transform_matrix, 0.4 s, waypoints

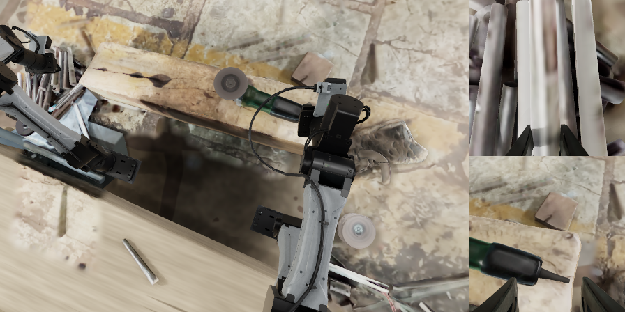R 322 -263 209, 67 18 -72, 26 -96 0, 45. L 254 701 -62, 15 17 -98, 37 -92 -10, 19. Camera 93 -202 872, 7 14 -99, 34 -93 -10
right matrix: 0.697 0.264 0.667 0.322 0.191 -0.965 0.181 -0.263 0.691 0.001 -0.723 0.209; gripper: 0.045
left matrix: 0.916 0.374 0.145 0.254 0.350 -0.922 0.165 0.701 0.196 -0.101 -0.975 -0.062; gripper: 0.019

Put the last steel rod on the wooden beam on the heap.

right matrix: 0.698 0.263 0.666 0.322 0.192 -0.965 0.180 -0.263 0.690 0.002 -0.724 0.208; gripper: 0.044
left matrix: 0.917 0.372 0.144 0.252 0.351 -0.923 0.156 0.698 0.191 -0.092 -0.977 -0.079; gripper: 0.032
